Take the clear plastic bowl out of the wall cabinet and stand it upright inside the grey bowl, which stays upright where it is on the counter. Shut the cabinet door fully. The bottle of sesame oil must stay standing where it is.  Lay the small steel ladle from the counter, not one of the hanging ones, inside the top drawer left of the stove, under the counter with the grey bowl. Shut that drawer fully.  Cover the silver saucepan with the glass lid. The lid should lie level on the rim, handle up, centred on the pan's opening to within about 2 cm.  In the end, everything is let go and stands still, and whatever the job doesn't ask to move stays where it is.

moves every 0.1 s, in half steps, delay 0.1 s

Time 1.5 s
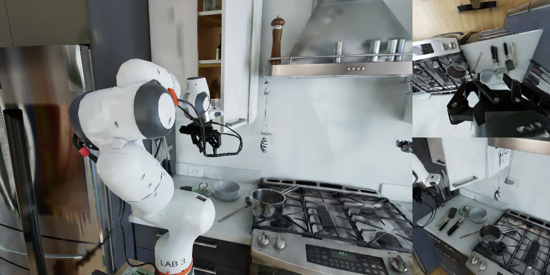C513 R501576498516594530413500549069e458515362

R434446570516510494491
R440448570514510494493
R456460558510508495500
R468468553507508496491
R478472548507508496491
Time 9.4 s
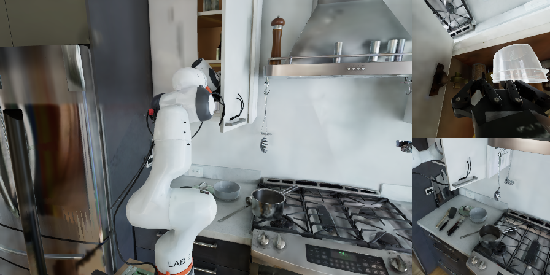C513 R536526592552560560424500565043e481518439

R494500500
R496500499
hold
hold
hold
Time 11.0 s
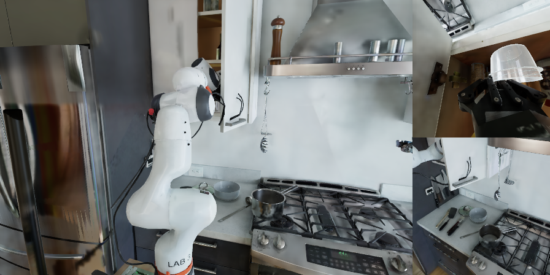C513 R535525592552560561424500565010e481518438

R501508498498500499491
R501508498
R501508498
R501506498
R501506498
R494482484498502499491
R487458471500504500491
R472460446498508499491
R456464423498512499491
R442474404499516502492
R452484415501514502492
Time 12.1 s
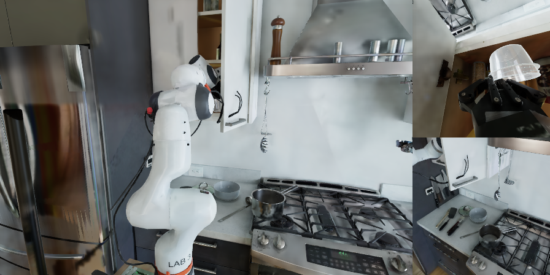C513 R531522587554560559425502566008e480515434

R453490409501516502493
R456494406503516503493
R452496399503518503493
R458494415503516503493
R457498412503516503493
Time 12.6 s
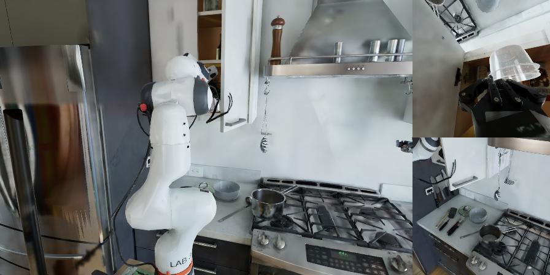C513 R522522573557561555430502571008e478510421

R457504411504518501493
R455510404504520501493
R466506422506516502493
R478526439506514502493
R492548454506514502493
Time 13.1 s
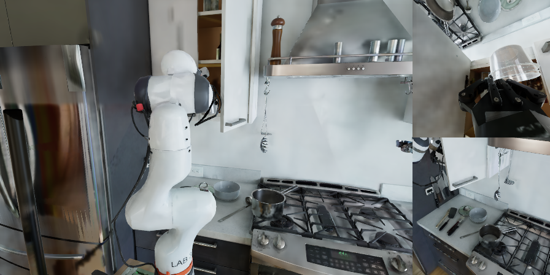C513 R514527561560562551434502575008e478507410

R498570462506514500493
R499552475506512500493
R499554483508508500493
R500554492510506501493
R503564497510506501493
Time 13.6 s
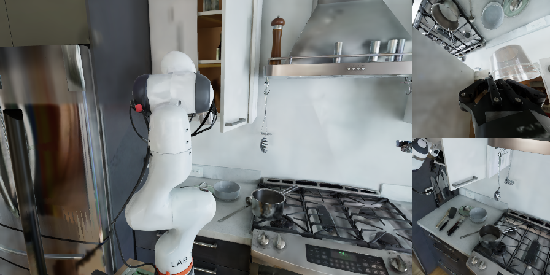C513 R513541557563562547438504578008e478506407

R504548499510506501493
R508550500510506501493
R511554505513506499493
R514564508513506499493
R514550510511506499493
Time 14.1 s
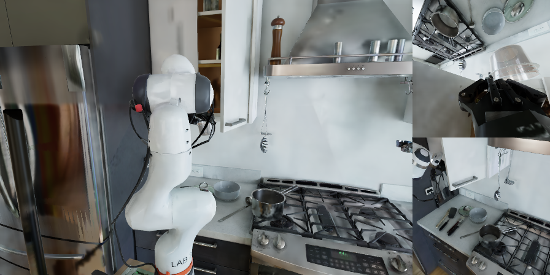C513 R513558555564562545439504580008e478506407

R517554513510506501493
R517556520510508501493
R519566522510508501493
R516552523511508499493
R517556526511508499493
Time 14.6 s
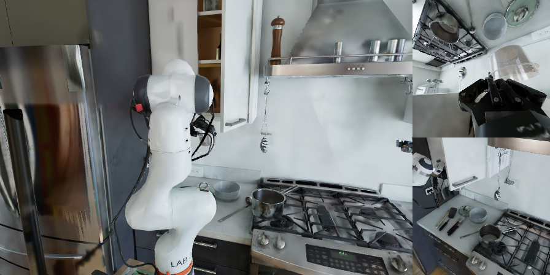C513 R514571555565562544441504581008e478507410

R519558528513508499493
R522568531512510501493
R521552529510508501493
R522554533510510501493
R523556536511510499493
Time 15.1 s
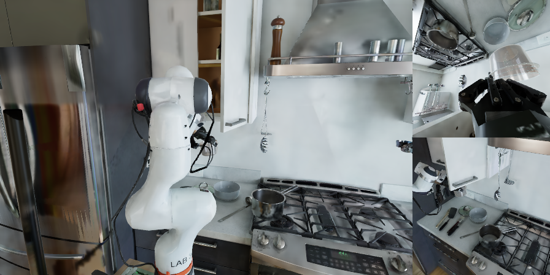C513 R515585556566562541445504583008e477508417

R524566540511512499493
R522550538511510499493
R525554543511510499493
R525554549513510499493
R530560554513512499493
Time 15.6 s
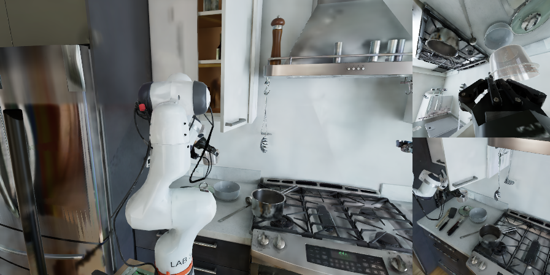C513 R518602558569563537450504586008e476512426

R526546553513510499493
R528550556511512497493
R527554558511512497493
R528558560511512497493
R527546558511510497493
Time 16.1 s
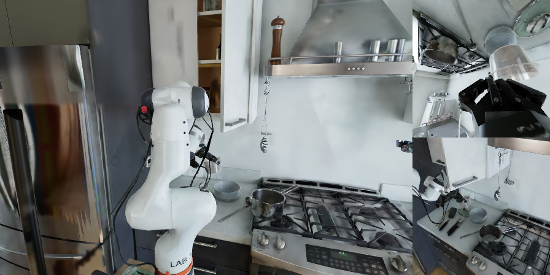C513 R520614560570563533455504589008e475516435

R525540557513510498493
R524532555513508498493
R522526552513508498493
R521520550513506498493
R520514547511506497493
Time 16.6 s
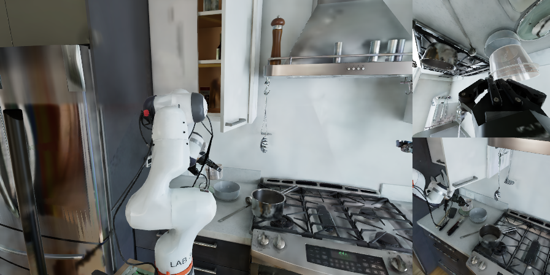C513 R522625563572563529459504591008e474521443

R518506547511504497493
R516502544511504497493
R517500542513504498493
R516500540513504498493
R516500540511504497493
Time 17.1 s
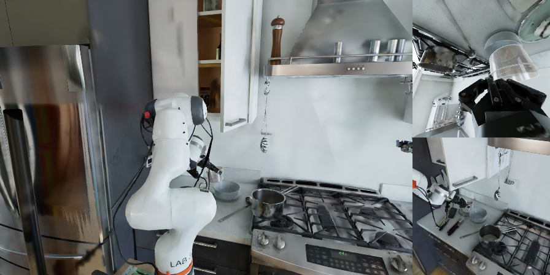C513 R523629565573563528461504592008e474524447

R516496540511504497493
R514490537511502497493
R512486537511502497493
R513482535511502497493
R511480534511502497493
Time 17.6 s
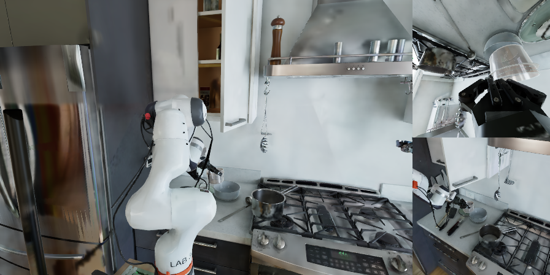C513 R523631565573562528461504592008e474525449

R511480532511502497493
R511484528509502498493
R507492519506500500493
R503498511
R499502504
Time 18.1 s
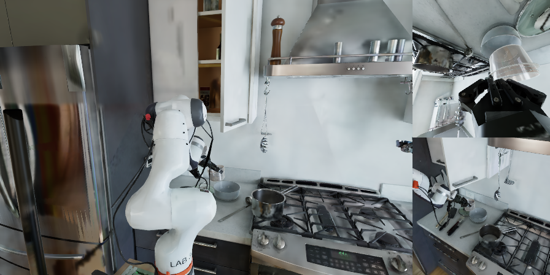C513 R525629569574560530462500593008e474526450

hold
hold
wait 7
R522512511
R545524524
R559534534
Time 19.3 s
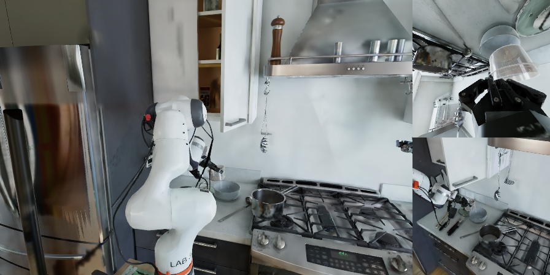C513 R526630570573561530462499593008e475528451

R572546546
R574556553
R564552552
R549566547
R536578540
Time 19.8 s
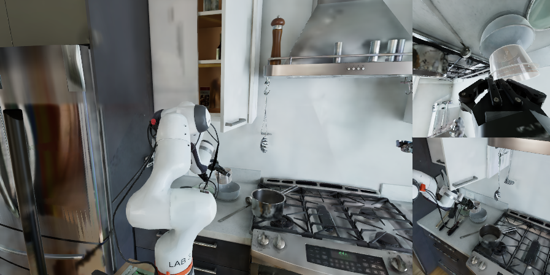C513 R538638575573561530463499593008e478534458

R522564531
R513566527
R508562523
R507558519
R508542517
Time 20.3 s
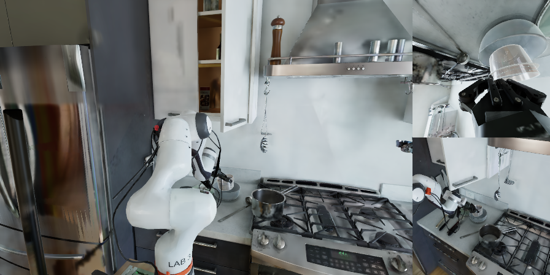C513 R540650577573561530462501592008e479542463

R508536515
R508530515
R506530514
R506528514
R506526514
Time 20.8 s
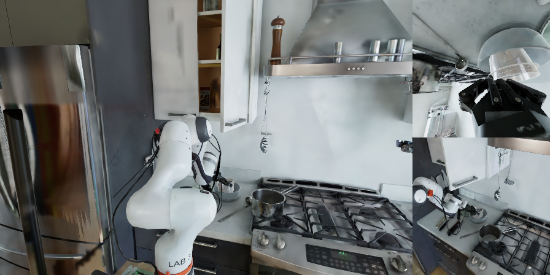C513 R541656578573561530462501592008e479546466

R507524512
R507524512
R507524512
R505518512
R505512512
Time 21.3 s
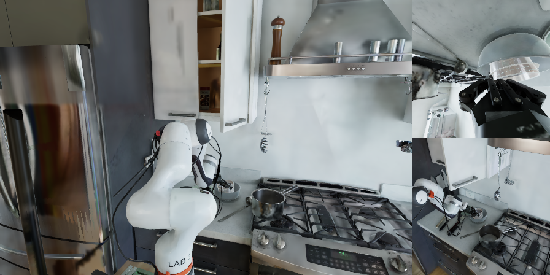C513 R541660578573561530462501592008e479548467

R505508510502500499531
R504508509502500499531
R504508509502500499529
R504508507501500498520
R502504507501500498511
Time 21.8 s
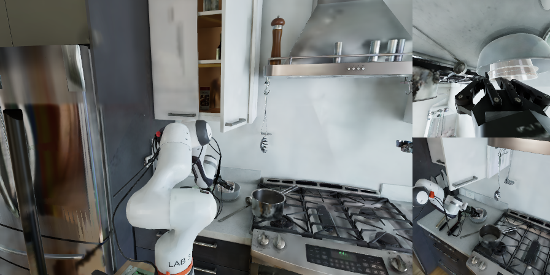C513 R542661579574561530462500592036e479549468

R501500504
hold
hold
hold
hold
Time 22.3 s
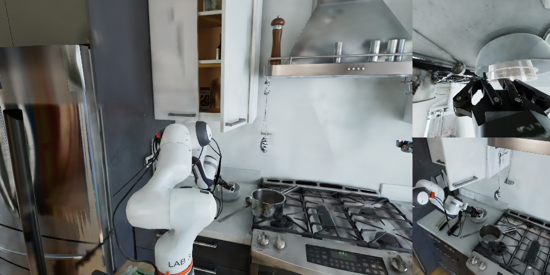C513 R542661579574560530462500592038e479549468

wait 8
R499498496
R499500496
R501500496
R501500496
R501500496
R501500496
R499500496
hold
hold
hold
hold
R491460495
R482422491
R468412468496496505495
R456418444491490510495
R455440426488486513500
R453466411484482518492
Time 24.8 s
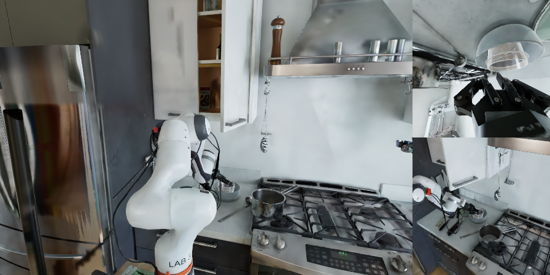C513 R537648574572561532460500592032e478539461

R448484406483476522492
R445494401483472524495
R456496423486476519500
R458494421486476519493
R458490421488476521492
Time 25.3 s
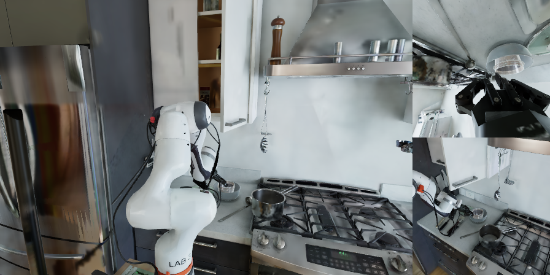C513 R530647560563570533451503587025e478528451

R455490416485472523494
R465488434488476519500
R466480430491476518493
R465476427491476518493
R459474419490472520495
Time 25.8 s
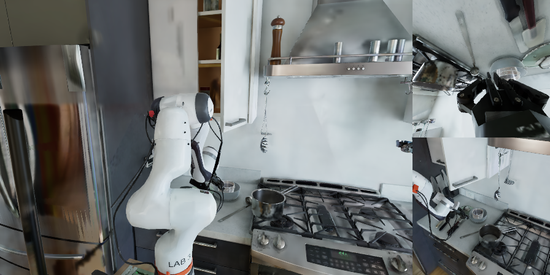C513 R524647547552578534441504581011e480519441

R468474437493478517500
R475462435496478515494
R480452432496476513494
R480446425496474513500
R486450442499480512500
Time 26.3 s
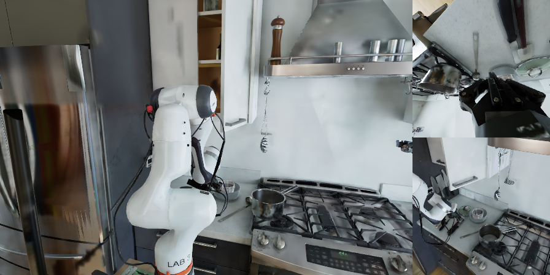C513 R519643533542583536431504572005e482513428

R497426432503478511500
R506404423506476508500
R525378420512474503490
R540356418517476499495
R550344427521478493500
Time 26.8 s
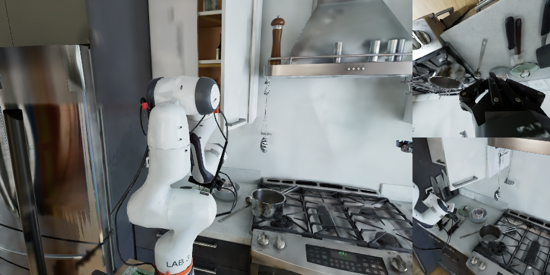C513 R521630519535584542422501563000e484507406

R556338435523480492500
R558338442526482491500
R562338445526482489500
R564340446527482487500
R566340444527482487500
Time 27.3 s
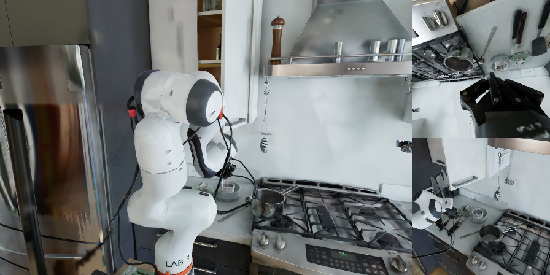C513 R531604509535575556416499554000e484509375

R568340445525484484500
R569340443525484484500
R561336449523482486500e536600346
R555334455523480486500e551610359
R539328474522472490500
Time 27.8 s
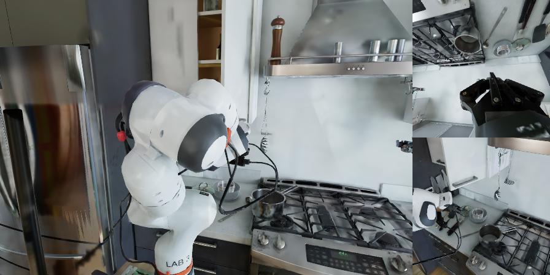C513 R542578499535563569411499546000e488522349

R530320490522466490500
R515318515517460492500
R501318532514456494500
R488324549512452495500
R480328561509450496500
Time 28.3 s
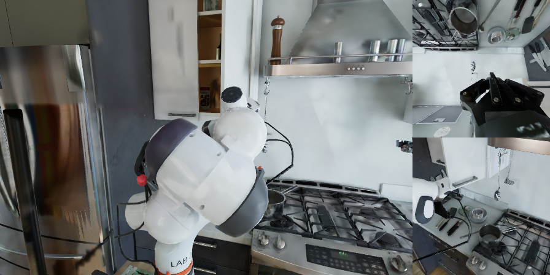C513 R541550501520554582403499524000e504538337

R473356563507460496500
R467382563506470495500
R472410552506480495500
R467436549504492495500
R461448549
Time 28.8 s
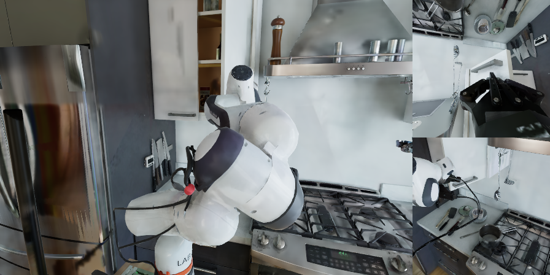C513 R530535511502552586400497504000e520540344

R474456540502506494500
R465456550501510496500
R457458561503514497500
R461458562505514497500
R460460572506516495500
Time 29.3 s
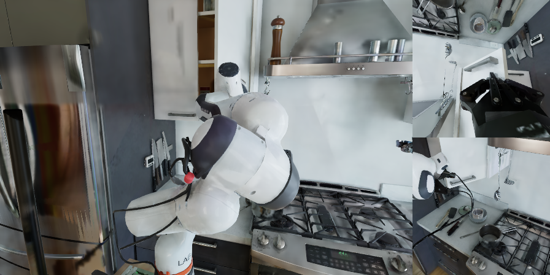C513 R517534518503554584400498505000e517532351

R462460581506518495500
R468460582506520493500
R471460592506522493500
R475460599507522492500
R479460602507522492500
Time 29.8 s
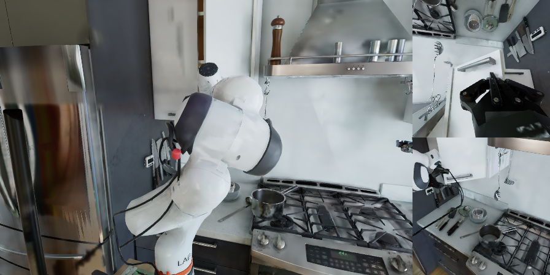C513 R506535528508555583401497512000e509522360

R481460609507520492500
R483460616507520492500
R485458616507520492500
R490458622509520492500
R491458626509518492500
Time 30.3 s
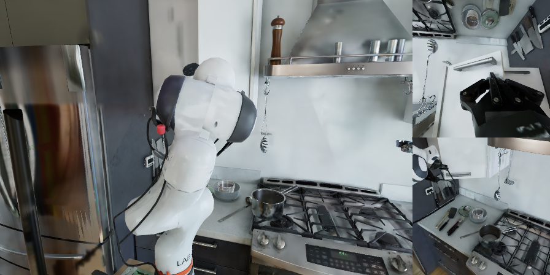C513 R499535542517556581402498522000e499512374

R492460627509516492500
R497462632508516494500
R500462635508516494500
R502462630508516494500
R505462628507514496500
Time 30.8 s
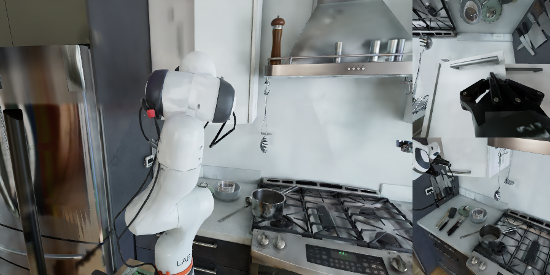C513 R496534560526555579405500532000e489507393

R504464622507512496500
R507466612507510498500
R509468590507508498500
R512470581507508498500
R513470570507508498500
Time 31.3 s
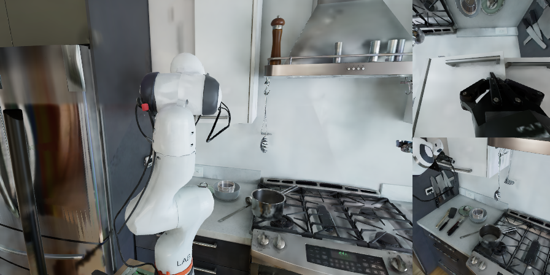C513 R496533573531554578407500536000e483506406

R513470564504506499500
R512472560504506499500
R511474555504504499500
R510474551
R511476549503504497500
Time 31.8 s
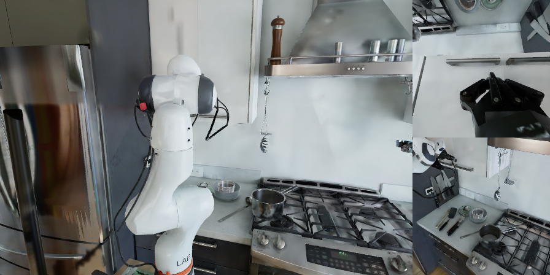C513 R497533578532554578408499539000e480507411

R509476548
R508476544
R508476538
R508476531
R507478527
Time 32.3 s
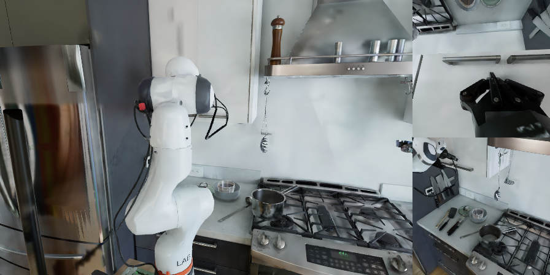C513 R497532581534553577408499540000e479508415

R507478525
R507478525
R506480523
R501484517
R500486515
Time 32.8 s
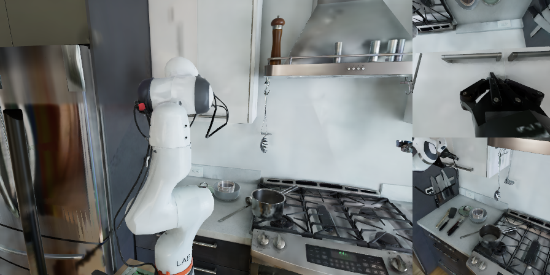C513 R498531582534554577409500541000e478508416

R500486515
R500486515
R500486515
R500486515
R500486515
R500488515
R500486515
R500486515
R500488515
R493494488
R484500460
R476508431
R476510431
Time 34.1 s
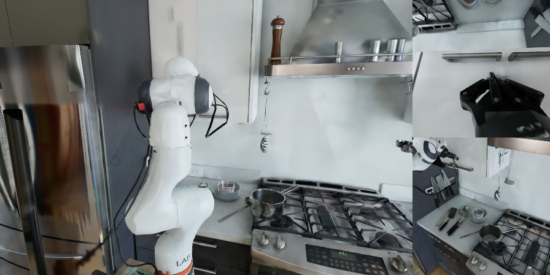C513 R497531582536553577409502541000e479508415

R471534419501502504500
R468554416498506506500
R464572415496508505500
R460586428496510507500
R462594443496512507500
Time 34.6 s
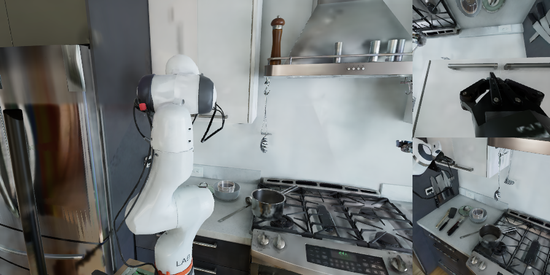C513 R493539573538555575410501544000e480507409

R467600455496514507500
R477574464498512506500
R479574473498512506500
R477576479496514505500
R474590482496516505500
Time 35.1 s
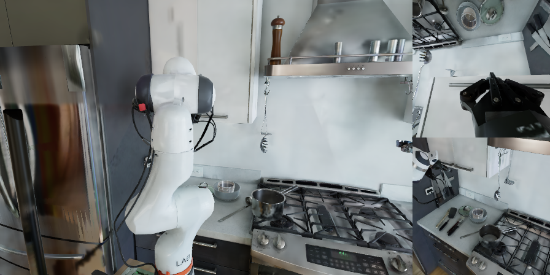C513 R488555569542560568415500552000e479507409

R478570483499512502500
R477574487499512502500
R479578488499512504500
R476588489497514503500
R481568488499510502500
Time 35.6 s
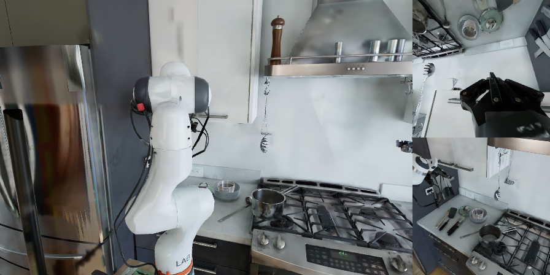C513 R485570569546563562419500559000e476508415

R481570493499512502514
R482574497499512504505
R482584499497514503500
R482564499499510502494
R482566505499512502506
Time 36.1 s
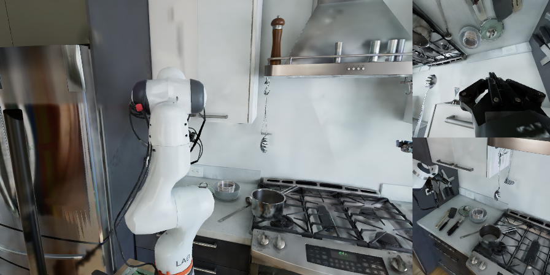C513 R483584570548566557423501564005e473510421

R482568511499512504506
R482576518499514504500
R483560514501512504500
R484564518501512504507
R483568522500512506507
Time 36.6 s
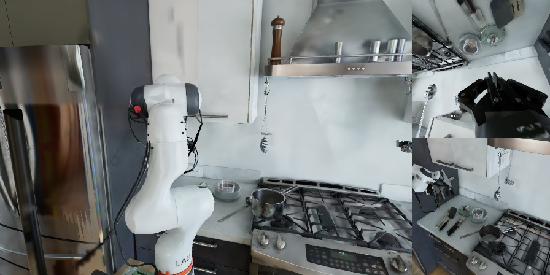C513 R482598573551569552428501569016e468514431

R484576527498514506505
R486558521498510506500
R490562528500510506509
R493564531500512506509
R495574538500514506506
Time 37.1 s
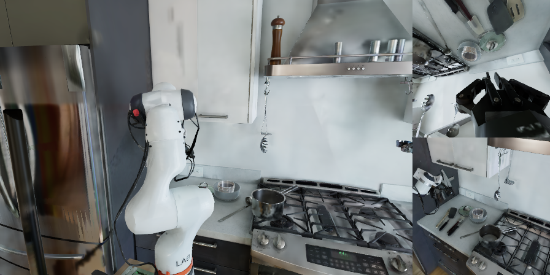C513 R481610577552571547432502573028e465519439

R493556531501510504500
R492560535501510504509
R493564538500510506509
R494572542500512508507
R494554534502508507500
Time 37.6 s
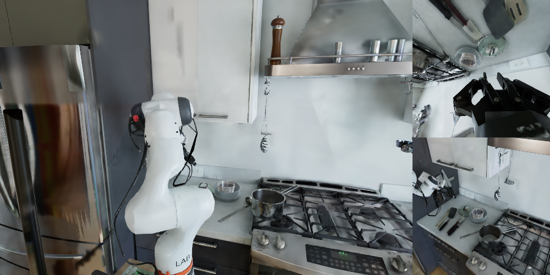C513 R481623583553574542437502577037e462527449

R493558538501508504510
R493562540500510506510
R492564543502510507507
R493552538501508504500
R494546534501508504509
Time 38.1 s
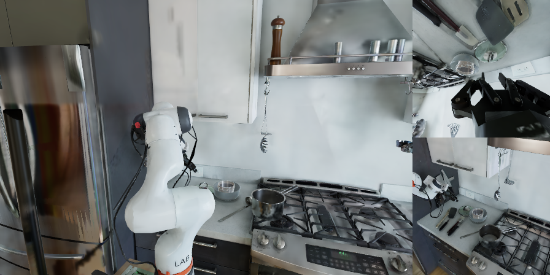C513 R482636590553576538441501580046e460537458

R494536529501508504509
R493530525501508504506
R493522523501506502500
R493518519
R494512515501504502500
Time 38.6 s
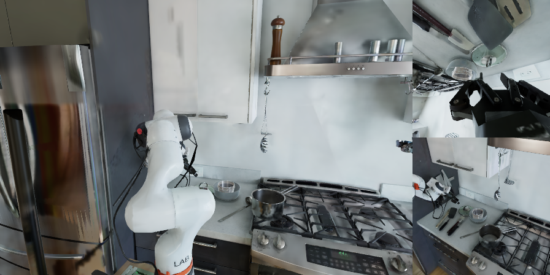C513 R482644594553577536443501582056e460545463

R492510512
R493506510
R493506510499504502500
R493506508
R492500506
